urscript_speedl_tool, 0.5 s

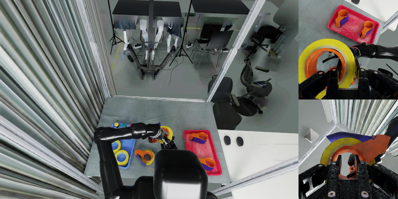R 117 968 444, -51 -79 33, -61 6 -79, 30. L 134 919 407, 53 84 12, 41 -13 -90, 31. Camera 1284, 1 78 62, 100 -2 0

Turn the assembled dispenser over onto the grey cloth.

speedl(in_tool([-0.008, -0.087, 0.001, 0.00, 0.00, 0.01]), a=5) # right
rq_move(91) # right
speedl(in_tool([-0.001, 0.001, 0.000, 0.00, 0.00, 0.00]), a=5) # left
rq_move(255) # left
